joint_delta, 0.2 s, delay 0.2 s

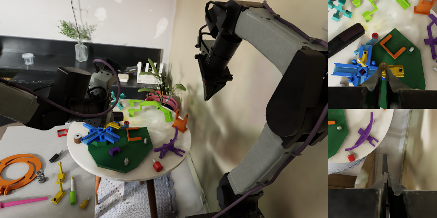R joints 2 78 85 -72 1 1, 270 -302 238, 42 0 -91, 1 -100 0, 1. L joints -48 94 50 21 -5 -4, 324 -26 132, 68 -61 -40, -66 -75 3, 6. Camera -269 -20 560, 80 -24 -55, -21 -97 11

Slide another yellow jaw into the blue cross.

R500500500500500500501 L481541458613498487494
